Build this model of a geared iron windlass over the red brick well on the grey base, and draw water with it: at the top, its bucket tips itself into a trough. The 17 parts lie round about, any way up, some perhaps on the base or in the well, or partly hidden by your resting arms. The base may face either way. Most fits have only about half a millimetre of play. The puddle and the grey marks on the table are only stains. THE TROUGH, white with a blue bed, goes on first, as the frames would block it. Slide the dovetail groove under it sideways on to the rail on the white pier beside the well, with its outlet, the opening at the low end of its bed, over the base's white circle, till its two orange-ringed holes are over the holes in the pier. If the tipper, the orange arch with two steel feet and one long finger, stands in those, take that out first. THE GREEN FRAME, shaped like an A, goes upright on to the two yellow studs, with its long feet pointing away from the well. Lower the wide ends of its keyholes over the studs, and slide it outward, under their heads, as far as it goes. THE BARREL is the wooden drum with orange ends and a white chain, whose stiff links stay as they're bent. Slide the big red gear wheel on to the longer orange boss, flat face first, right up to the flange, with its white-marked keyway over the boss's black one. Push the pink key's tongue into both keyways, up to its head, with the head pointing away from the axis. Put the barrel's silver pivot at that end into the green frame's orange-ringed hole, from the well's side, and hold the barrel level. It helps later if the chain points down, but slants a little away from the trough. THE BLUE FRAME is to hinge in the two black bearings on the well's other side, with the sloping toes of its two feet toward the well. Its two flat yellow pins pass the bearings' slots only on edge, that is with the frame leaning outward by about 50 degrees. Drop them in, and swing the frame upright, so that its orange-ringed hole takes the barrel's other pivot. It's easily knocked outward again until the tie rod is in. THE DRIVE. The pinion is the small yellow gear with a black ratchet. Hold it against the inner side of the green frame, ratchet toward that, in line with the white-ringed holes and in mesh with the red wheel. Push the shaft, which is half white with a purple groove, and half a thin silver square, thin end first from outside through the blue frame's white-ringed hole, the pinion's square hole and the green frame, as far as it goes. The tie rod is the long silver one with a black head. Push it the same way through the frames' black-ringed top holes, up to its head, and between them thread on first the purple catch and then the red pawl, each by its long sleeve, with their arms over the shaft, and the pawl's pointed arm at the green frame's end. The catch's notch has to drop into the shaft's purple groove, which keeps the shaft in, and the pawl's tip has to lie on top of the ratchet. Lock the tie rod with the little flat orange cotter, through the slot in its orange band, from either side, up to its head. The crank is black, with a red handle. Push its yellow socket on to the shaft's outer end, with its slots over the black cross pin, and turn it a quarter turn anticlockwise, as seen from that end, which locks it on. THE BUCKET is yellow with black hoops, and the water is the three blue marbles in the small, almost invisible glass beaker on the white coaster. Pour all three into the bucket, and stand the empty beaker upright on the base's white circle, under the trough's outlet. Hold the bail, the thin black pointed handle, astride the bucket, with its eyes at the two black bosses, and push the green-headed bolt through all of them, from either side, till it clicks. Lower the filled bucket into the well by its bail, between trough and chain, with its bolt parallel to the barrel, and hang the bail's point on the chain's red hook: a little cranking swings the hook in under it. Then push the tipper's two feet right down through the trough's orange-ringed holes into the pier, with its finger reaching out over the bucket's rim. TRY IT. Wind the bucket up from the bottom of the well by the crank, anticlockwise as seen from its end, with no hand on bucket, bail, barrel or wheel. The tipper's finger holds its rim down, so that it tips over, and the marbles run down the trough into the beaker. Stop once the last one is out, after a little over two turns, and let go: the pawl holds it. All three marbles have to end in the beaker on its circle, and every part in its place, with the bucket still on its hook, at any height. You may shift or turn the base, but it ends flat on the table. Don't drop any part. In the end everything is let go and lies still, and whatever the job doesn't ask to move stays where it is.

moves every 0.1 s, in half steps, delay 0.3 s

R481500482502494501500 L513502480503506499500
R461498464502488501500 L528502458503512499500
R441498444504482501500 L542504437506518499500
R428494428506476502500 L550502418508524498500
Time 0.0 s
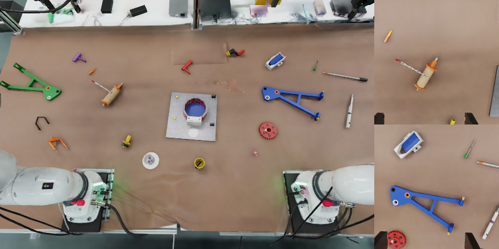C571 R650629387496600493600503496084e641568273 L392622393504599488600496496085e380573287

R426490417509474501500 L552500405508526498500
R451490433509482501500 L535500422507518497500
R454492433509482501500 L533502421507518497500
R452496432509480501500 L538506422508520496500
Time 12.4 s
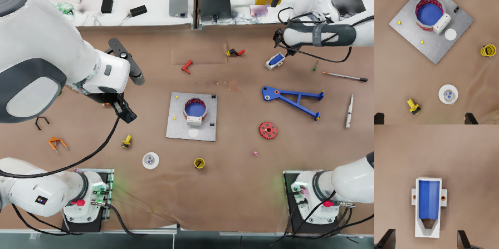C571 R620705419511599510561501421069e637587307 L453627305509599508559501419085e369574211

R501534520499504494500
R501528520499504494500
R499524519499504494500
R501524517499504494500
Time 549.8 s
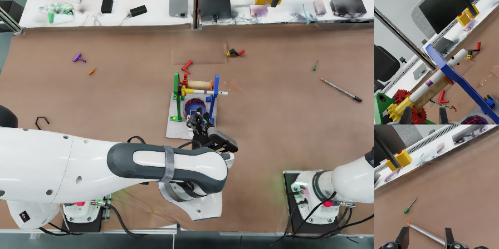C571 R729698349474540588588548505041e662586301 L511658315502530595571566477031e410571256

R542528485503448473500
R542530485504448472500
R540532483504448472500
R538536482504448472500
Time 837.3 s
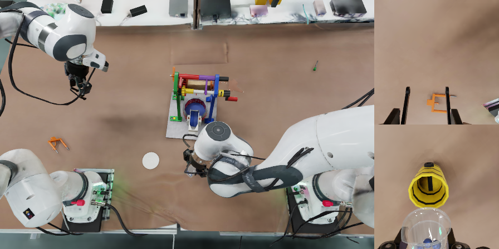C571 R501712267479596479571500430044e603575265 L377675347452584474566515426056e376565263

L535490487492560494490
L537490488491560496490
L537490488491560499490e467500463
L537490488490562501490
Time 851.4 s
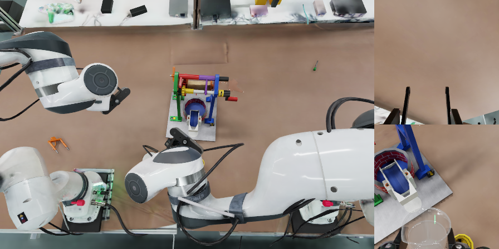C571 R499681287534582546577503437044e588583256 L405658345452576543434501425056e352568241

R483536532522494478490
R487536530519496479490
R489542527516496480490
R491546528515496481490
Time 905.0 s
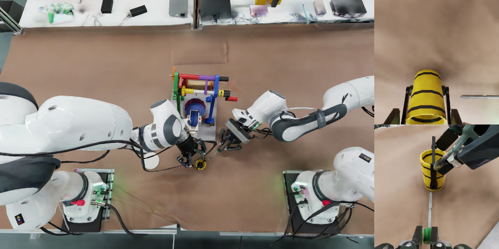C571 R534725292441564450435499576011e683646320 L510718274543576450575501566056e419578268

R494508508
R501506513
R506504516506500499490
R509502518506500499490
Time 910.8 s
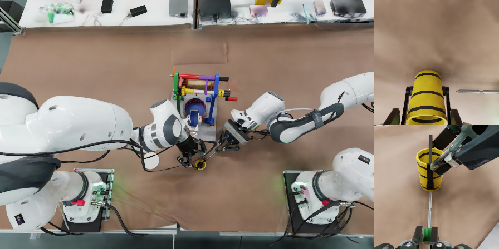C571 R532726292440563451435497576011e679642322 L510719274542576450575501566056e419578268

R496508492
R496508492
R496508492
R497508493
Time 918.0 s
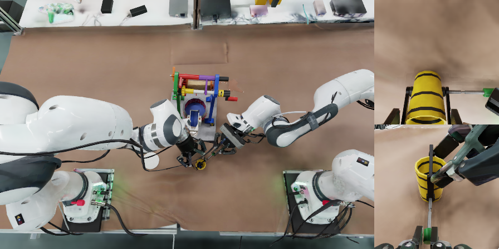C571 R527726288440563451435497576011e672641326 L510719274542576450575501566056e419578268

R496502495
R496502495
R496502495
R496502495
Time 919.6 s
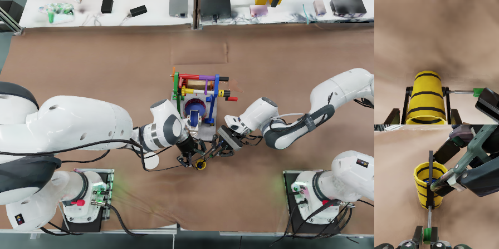C571 R525726286440563451435497576011e668640327 L510719274542576450575501566056e419578268

R494500494
R493500493e499516502
R493502493e499516502
R491502492
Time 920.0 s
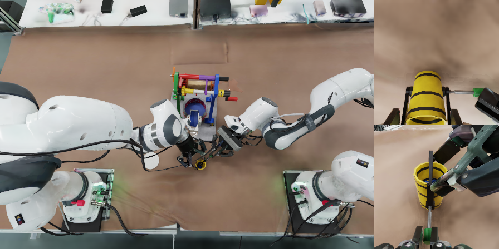C571 R525726286440564451435497576011e668640327 L510719274542576450575501566056e419578268

R491502492
R489502491
R488500489
R488500489
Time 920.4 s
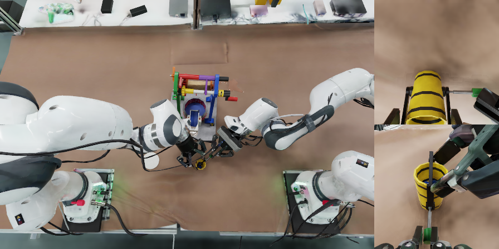C571 R525726285440564452435497576011e668640327 L510719274542576450575501566056e419578268

R488500489
R488500489
R488500489
R488500489
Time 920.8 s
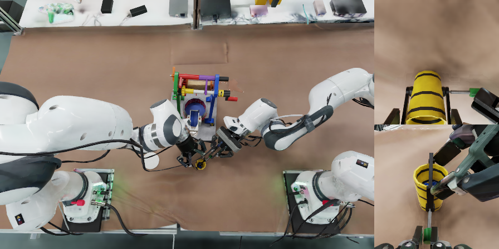C571 R524726285440564452435497576011e667640328 L510719274542576450575501566056e419578268

R488500492e499524502
R488500489e499524502
R488500489
R489500491
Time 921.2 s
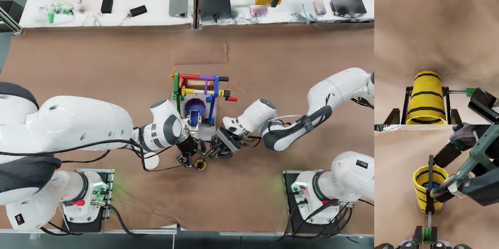C571 R523726284441564452435497576011e666640328 L510719274542576450575501566056e419578268

R489500491495498504490
R489500491495498504490
R491500492495498504490
R491500492495498504490
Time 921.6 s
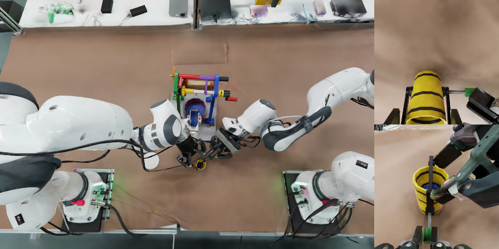C571 R523726284441565452435496576011e665640328 L510719274542576450575501566056e419578268

R491500492495498504490
R491500492495498504490
R491500492495498504490
R491500492495498504490
R491500492
R494500494
R498498496
hold
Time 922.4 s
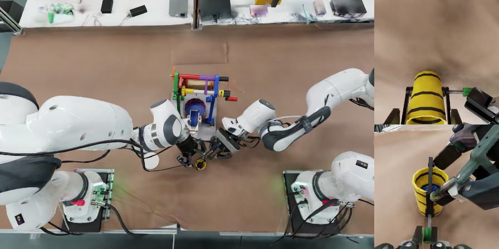C571 R522726283440564451435497576011e665642328 L510719274542576450575501566056e419578268

hold
R504498501
R504498501
R503498502
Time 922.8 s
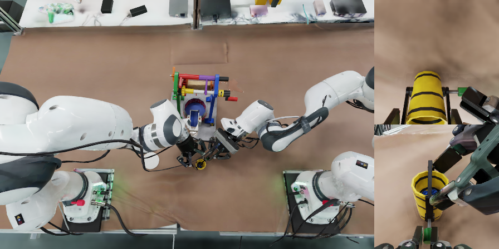C571 R521726283440562450435498576011e665645328 L510719275542576450575501566056e419578268

R503498502
R504498501
R503498502
R504498501
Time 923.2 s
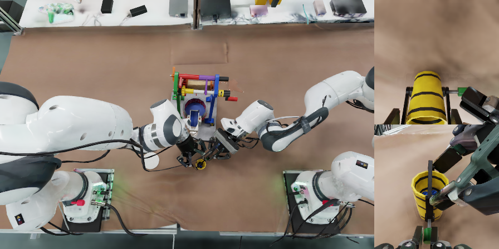C571 R521726283440562450435497576011e665645328 L510719275542576450575501566056e419578268

R504498501
R503498502
R503498502
R504498501
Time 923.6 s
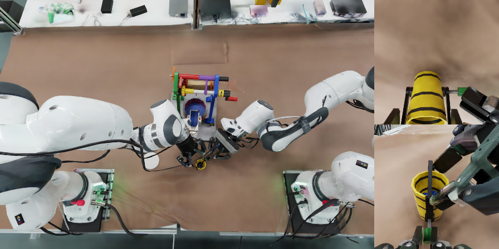C571 R521726283440562450435497576011e665645328 L510719275542576450575501566056e419578268

R504498501
R504498501
R504498501
R503498502
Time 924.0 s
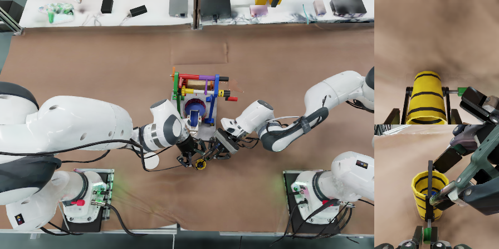C571 R521726283440562450435497576011e665645328 L510719275542576450575501566056e419578268

R503498502
R504498501
R504498501
R503498502
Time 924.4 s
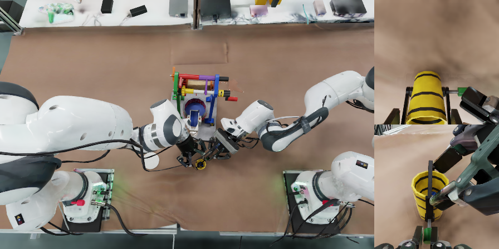C571 R521726283440562450435497576011e665645328 L510719275542576450575501566056e419578268

R504498501
R504498501
R504498501
R504498501
R503498502
R504498501
R503498499
R501498498
hold
R499498497
R498498496
R496498495
R496498495
R494498494
R494498491
R492498490
R492498490
R491498489
R489498491
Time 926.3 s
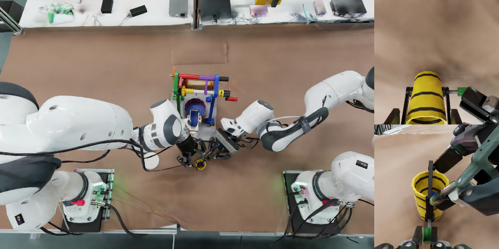C571 R521726283440562450434497575011e665645328 L510719275542576450575501566056e419578268

R489498491
R488498489
R488498489
R488498489e485504504
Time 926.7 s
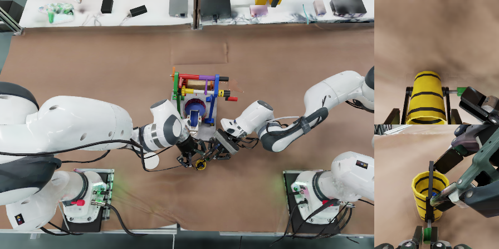C571 R521726282440563450434496575011e665645329 L510719274542576450576501566056e419578268

R488498489e485504504
R486498488
R486498488
R486498488
R486498488
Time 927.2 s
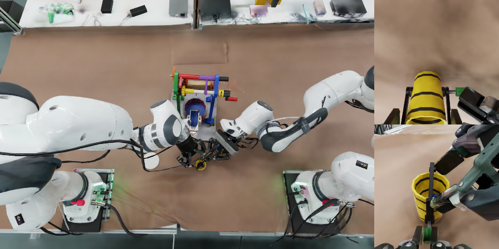C571 R520726282440563450434496575011e664645329 L510719274542576450576501566056e419578268

R488498489
R488498489
R489498491
R488498492
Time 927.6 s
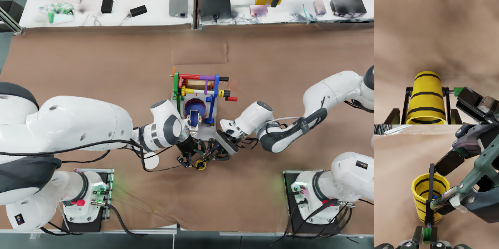C571 R520726281440563450434496575011e664645329 L510719274542576450576501566056e419578268

R488498492
R489498491
R489498491
R489498491
R489498491
R489498491
R489498491
R493498493
R495498497
hold
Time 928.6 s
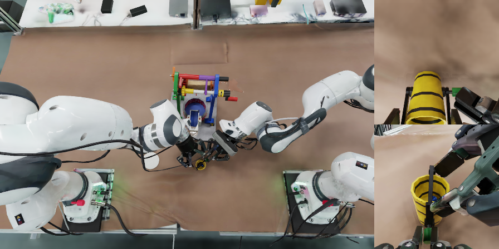C571 R519726281440563450434497575011e663645329 L510719274542576450575501566056e419578268

hold
hold
R500498500500502500514
R500498500500502500511
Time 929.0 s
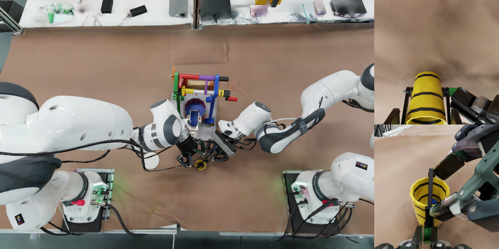C571 R518726280440563450434497575011e662645330 L510719274542576450575501566056e419578268

R500498500500500500511
L501500496
R502498504 L499500490
R502498504 L499500490
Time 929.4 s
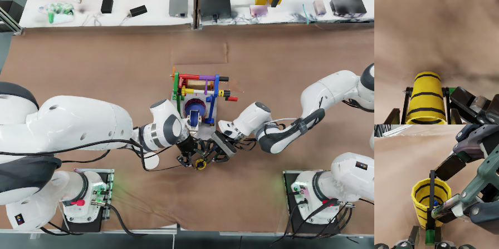C571 R518726280441563450434497575021e662645330 L510719275543576451575501566056e419578268

R502498504 L499500490
R502498504 L499500490
R502498504 L499500490
R502498504 L499500490
R502498504 L499500490
R502498504 L499500490
R502498504 L499500490
R502498504 L500500493
R502498504 L499500494
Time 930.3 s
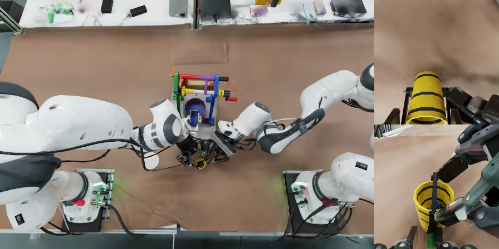C571 R518726280441563450434497575022e661645330 L510719275543576451575501566056e419578268

R502498504 L498500496
R502498504
R502498504
R502500504
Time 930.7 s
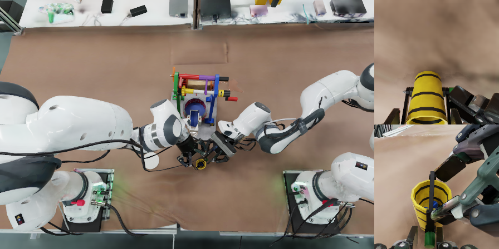C571 R518726280441563450434497575022e661645330 L510719275543576451575501566056e419578268

R503500502
hold
hold
R509498504500500500508
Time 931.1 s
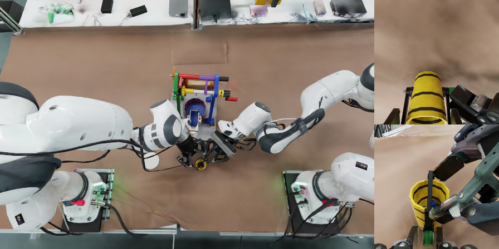C571 R518726280440563450434497575022e662645330 L510719274543576450575501566056e419578268

R514496507500500500508
R521492512500500500507
R527488513
R538480518
R549474523
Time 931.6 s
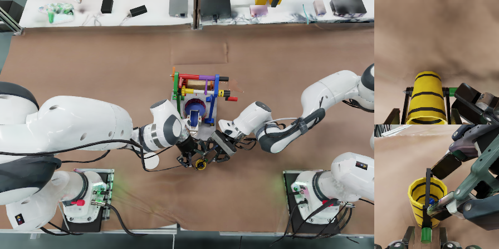C571 R518726281440563451435497576029e663645329 L510719274542576450575501566056e419578268

R559460520
R564450516
R570436503
R577426493501496496500
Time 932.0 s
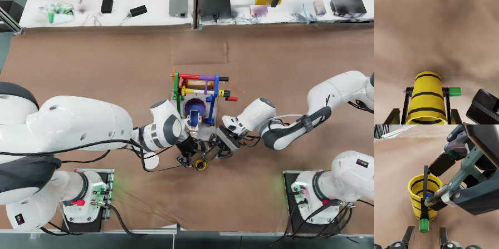C571 R522723285439562451435496576029e670644327 L510719274542576450575501566056e419578268

R586426490502496494500
R596432490503496492500e602448419
R605442491503496492500
R612450491504498491500
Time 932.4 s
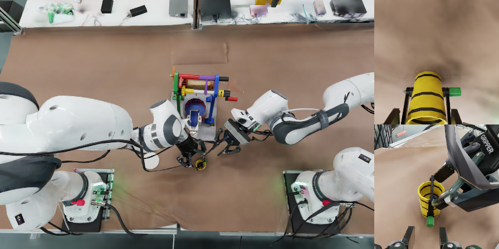C571 R529711288438560450435496576029e683642320 L510719274542576450575501566056e419578268

R586472490504498491500
R555492489501498491500
R529510486501498491500
R512518486499496490500
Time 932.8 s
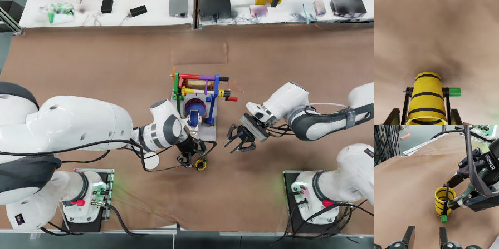C571 R542700289438560450435495576029e697640308 L510719274542576450575501566056e419578268

R506518487499496490500
R506520492501496491500
R507520493501496491500
R507520493501496491500
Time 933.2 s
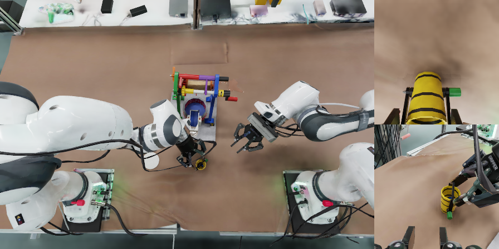C571 R546697288437560451435494576029e703639301 L510719274542576450575501566056e419578268

R507520493499498490500
R507520493499498490500
R507520493499498490500
R507520493499498490500
R507520493499498490500
R506518494501498491500
R505514496500498493500
R503510499
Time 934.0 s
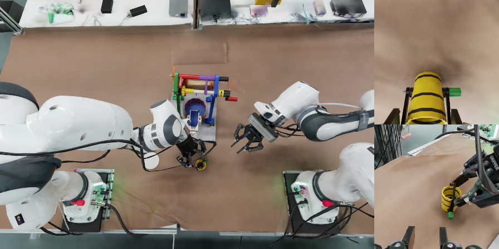C571 R547698288438561451435495576029e703638301 L510719274542576450575501566056e419578268

R501506503
R499504504
R499502504
R498502503
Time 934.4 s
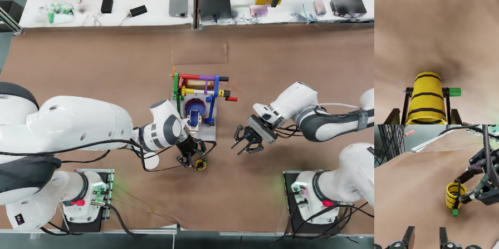C571 R547699287440562450434496575029e702637302 L510719274542576450575501566056e419578268

R498502503
R498502503
R499502504
R499502504
R499502504
R499502504
R500502507499504497500e499496502
R503500514497508493500e499490497
R508496524491514489500e503482492
R514492536487522484500e507470483
R524486550481530478500e512458475
R535482559477538473500e517446461
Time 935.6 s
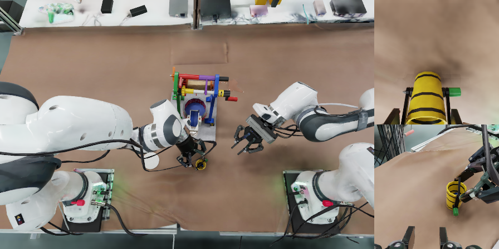C571 R548700287440563450435499576029e702636302 L510719274543576450575501566056e419578268

R545480566471546468500e523436448
R553476572467554463500e522428438
R558474575460560459500e520420431
R561468577456566458500e516414426
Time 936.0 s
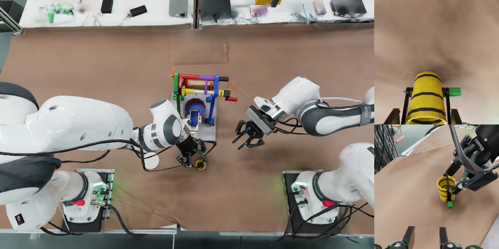C571 R549697293439563451447514584029e702631300 L510719274543576450575501566056e419578268

R563464576451570455500e509410422
R564462574446574454500e502404417
R563460571442578454500e495402415
R561458567439582454500e484398412
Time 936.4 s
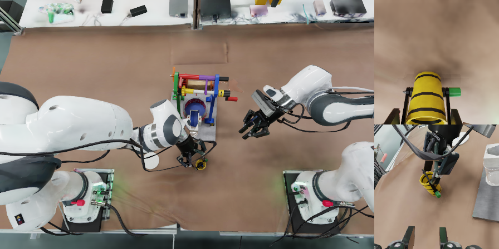C571 R556692303437563455479542588029e705621292 L510719274543576450575501566056e419578268

R558456565435584454500e475398411
R554454560431586456500e466398410
R549454557428586457500e455400412
R544456553427586458500e446402416
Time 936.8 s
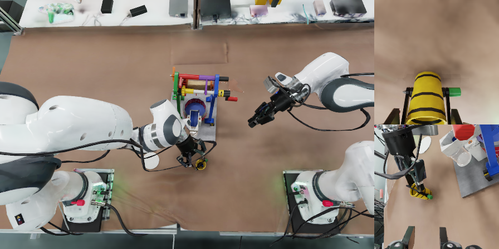C571 R562684312434563460524569569029e704608281 L510719274543576450575501566056e419578268

R536458551425586462500e438406420
R530460549421586464500e429410426
R523464549420586465500e422414433
R515466549419584470500e415420440
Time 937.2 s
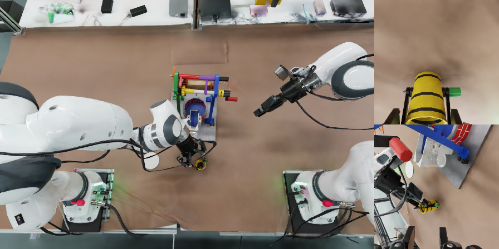C571 R567675319429561465559579518029e699594269 L510719274543576450575501566056e419578268

R509470547420582473500e410426447
R504476548420578475500e409432456
R501480549421574478500e408440465
R498482549423572482500e409448475
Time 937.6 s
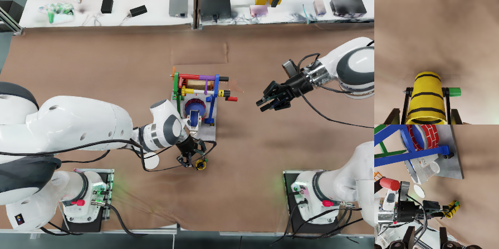C571 R567669324424558472564564457029e689583260 L510719274543576450575501566056e419578268

R494486552425568486500e411454482
R493488550429564491500e415460487
R493492550432558493500e420466494
R493494550438554495500e426472499
